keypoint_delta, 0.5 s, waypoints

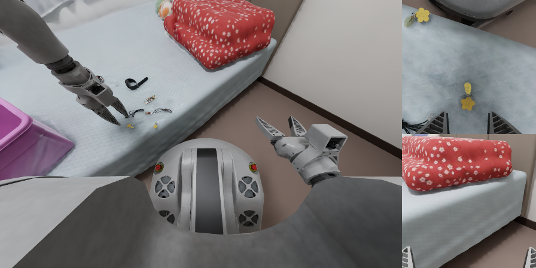R 282 361 252, 0 34 94, 100 -1 0, 119. L -366 423 300, 0 100 0, -48 0 -87, 41. Base. Head 0 62. Camera 482, 0 89 46, 100 0 0

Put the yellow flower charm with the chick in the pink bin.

R500500500 L506543496502500506495500493 B500500500
